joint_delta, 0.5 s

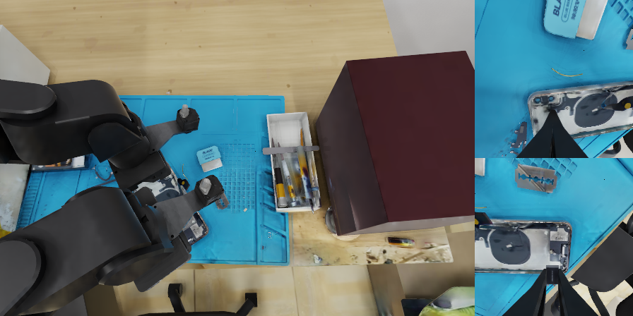R joints -70 4 78 -36 -74 -20 76, 626 -72 44, 7 2 -100, 21 -98 0, 12. L joints 73 9 -102 11 115 25 -66, 626 37 16, 0 -15 -99, 16 -98 15, 0. Camera 721 -140 459, 10 33 -94, 92 -38 -4

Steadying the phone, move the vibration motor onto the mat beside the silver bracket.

R500504500497500499501494 L494495497507498507503500
